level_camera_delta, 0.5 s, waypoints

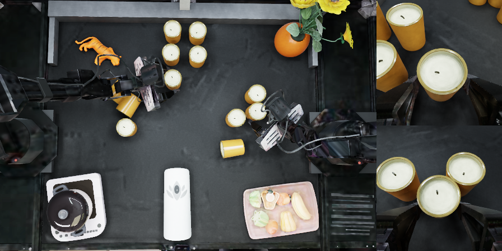R 228 824 92, -47 75 47, 71 0 70, 48. L -28 825 191, 83 51 24, 28 -1 -96, 54. Camera 856, 3 100 7, 100 -3 0

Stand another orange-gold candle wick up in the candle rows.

R487435509500501499457 L446438475500485491501
